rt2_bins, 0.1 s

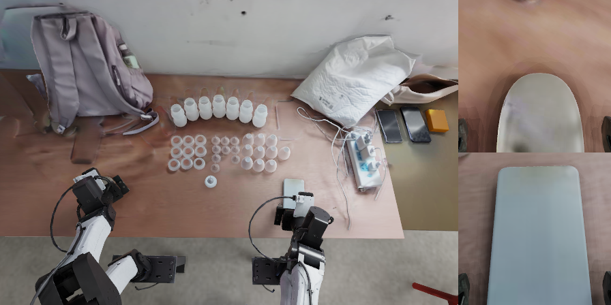R 203 -271 22, 66 -4 -75, -6 -100 0, 98. L 257 392 26, 53 39 -76, 59 -81 -1, 98. Camera 66 -42 887, 36 0 -93, 2 -100 1

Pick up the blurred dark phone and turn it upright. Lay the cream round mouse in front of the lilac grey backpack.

0 129 128 127 128 128 128 0 128 128 128 128 127 129 0
